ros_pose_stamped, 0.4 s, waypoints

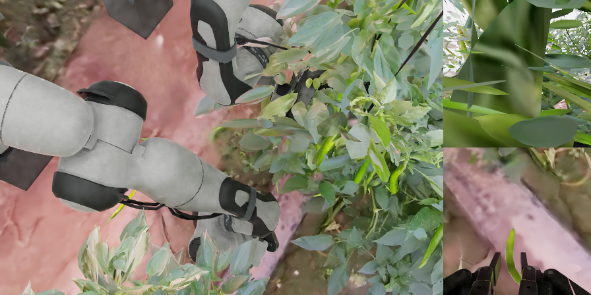R 565 -66 -52, 18 41 -89, 81 -57 -10, 28. L 662 146 490, 99 4 11, 8 -91 -41, 9. Camera 566 -231 1431, -13 19 -97, 82 57 0
right_pose: {position: {x: 0.5649, y: -0.0662, z: -0.0516}, orientation: {x: -0.869, y: -0.437, z: -0.177, w: 0.147}}
right_gripper: {position: 0.0284}
left_pose: {position: {x: 0.6616, y: 0.1458, z: 0.4900}, orientation: {x: -0.655, y: 0.127, z: -0.724, w: 0.173}}
left_gripper: {position: 0.0091}

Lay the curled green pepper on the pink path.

right_pose: {position: {x: 0.5635, y: -0.0657, z: -0.0553}, orientation: {x: -0.865, y: -0.449, z: -0.187, w: 0.125}}
right_gripper: {position: 0.0287}
left_pose: {position: {x: 0.6665, y: 0.1512, z: 0.4902}, orientation: {x: -0.664, y: 0.130, z: -0.717, w: 0.166}}
left_gripper: {position: 0.0002}
